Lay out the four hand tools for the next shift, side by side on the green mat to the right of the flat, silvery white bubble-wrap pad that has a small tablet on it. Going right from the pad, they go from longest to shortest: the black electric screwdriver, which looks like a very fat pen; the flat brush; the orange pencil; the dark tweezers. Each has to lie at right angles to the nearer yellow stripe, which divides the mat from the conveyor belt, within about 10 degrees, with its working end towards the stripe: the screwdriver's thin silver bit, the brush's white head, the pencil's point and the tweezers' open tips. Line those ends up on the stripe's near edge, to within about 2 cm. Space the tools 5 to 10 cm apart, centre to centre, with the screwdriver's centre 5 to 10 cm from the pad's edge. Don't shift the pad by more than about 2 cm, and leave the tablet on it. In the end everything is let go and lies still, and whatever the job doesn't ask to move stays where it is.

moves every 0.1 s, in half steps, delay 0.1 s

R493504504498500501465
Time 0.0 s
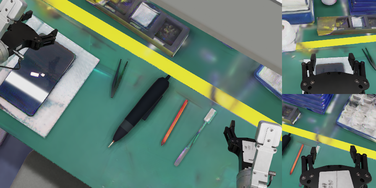C578 R564748286515561578598499481070e512735172 L443748347548560564581499441070e364736249

R483506507494500501465
R468512516489502501476
R456514524488502502494
R448516527489500504500
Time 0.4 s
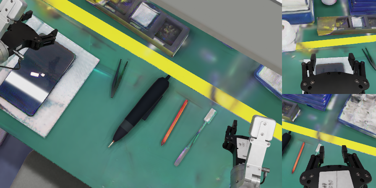C578 R558751288516566573598499479037e512735175 L443748347548560564581499441070e364736249

R455514525488500502500
R467510519490500503500
R477504513
R475508512492502502500
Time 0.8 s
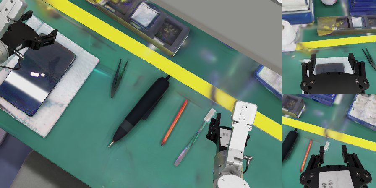C578 R552753291515570570598500479037e513736179 L443748347548560564581499441070e364736249

R465512515486502503500e619436475
R457516517480502505500e643422484
R458524512473504501500e635426507
R447538511467504502500e608440533
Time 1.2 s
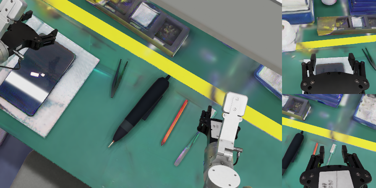C578 R546754296513572568598502479037e522732180 L443748347548560564581499441070e364736249

R440544511465504503500e580456553
R434542517467502502500e553472574
R430536526469500501500e526488587
R428528536474500503500
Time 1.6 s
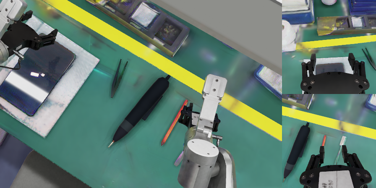C578 R536760298513583554597501476037e532726187 L443748347548560564581499441070e364736249

R428524543480500505500
R425526542481500506500e514476591
R424526540478502506500e564424597
R435528539475502500500
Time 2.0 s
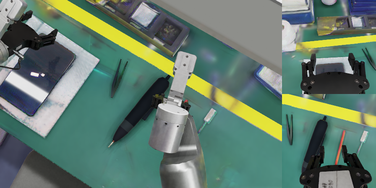C578 R517768306507593537597503474037e533722209 L443748347548560564581499441070e364736249

R433528544472500500500
R420532549471500502500e488422633
R416536554471502502500
R412546552472502504500
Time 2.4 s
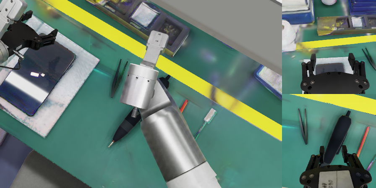C578 R500775315504599517596501472037e533708232 L443748347548560564581499441070e364736249

R412552547473504506500
R432552534478502506500e412478577
R449552524484502504500e426478555
R487538514493502499500
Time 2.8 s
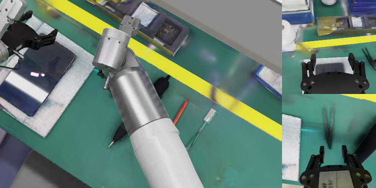C578 R486786322500600501596501471037e517705248 L443748347548560564581499441070e364736249

R494528506
R500514500
R498506497
hold
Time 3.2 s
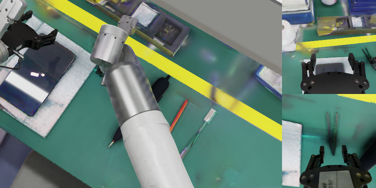C578 R485789323500600500595500470037e513704251 L443748347548560564581499441070e364736249

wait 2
R502506499
R502512499
R500514500
R498514501
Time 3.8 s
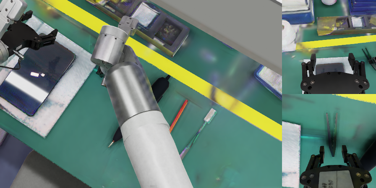C578 R485791323500600500595500470037e512705251 L443748347548560564581499441070e364736249

R500514500
R502514499
R499514498
R497514499
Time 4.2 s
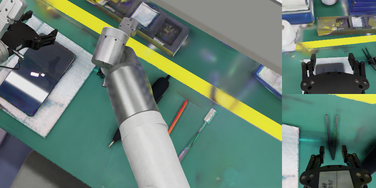C578 R486794323500600500595500470037e511705251 L443748347548560564581499441070e364736249

R497514499
R500514500
R500512500
R499510498
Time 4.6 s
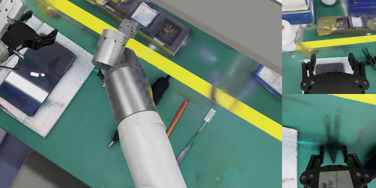C578 R485796323500600500595500470037e510706252 L443748347548560564581499441070e364736249

R499508498
R500508500
R500508500
R497508499
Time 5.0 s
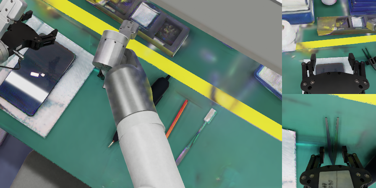C578 R485797323500600500595500470036e509706252 L443748347548560564581499441070e364736249

R500500500
R500500500
hold
hold
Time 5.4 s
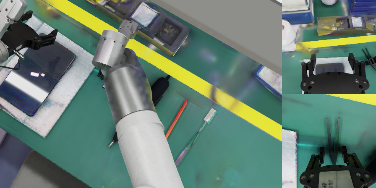C578 R485797323500600500595500470036e508706252 L443748347548560564581499441070e364736249

hold
R500504500500500500494
R500508500500500500494
R502508499500500500489
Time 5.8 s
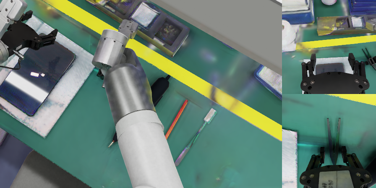C578 R485798323499600501596501471031e508706252 L443748347548560564581499441070e364736249

R505506497500500500489
R504504495499500498489
R503504496499500498489
R501502497500500500489
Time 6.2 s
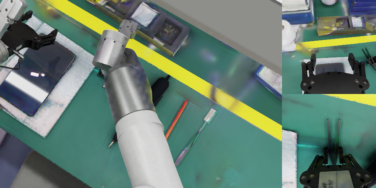C578 R485798323500600501596500471018e508706252 L443748347548560564581499441070e364736249

R501502497500500500491
R502502499500502500494
R500502500500502500494
R500502500500500500504
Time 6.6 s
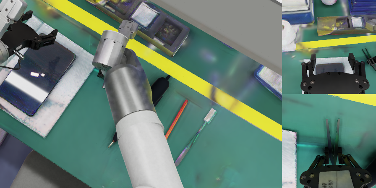C578 R485798323500600501596501471017e508706252 L443748347548560564581499441070e364736249

R502490499
R502480499
R499448503
R498422505
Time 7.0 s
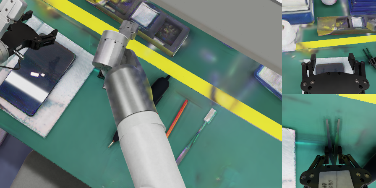C578 R486794322500600499596500470017e512705251 L443748347548560564581499441070e364736249

R533416493503504501500
R570424477503510501500
R603452463502514499500
R608472460502514499500
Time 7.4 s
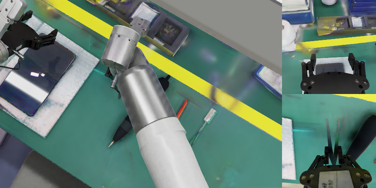C578 R497781317500600500594500465017e525703245 L443748347548560564581499441070e364736249

R612488454502514499500
R612492454502514499500
R609500453501516502500
R609502453501514502500e559474442
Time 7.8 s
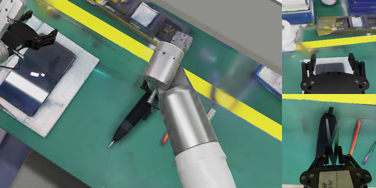C578 R519780308500600500590500456017e539701233 L443748347548560564581499441070e364736249

R603516454500514500500e547476449
R602524457501512497500
R561546473499508498500
R529564486
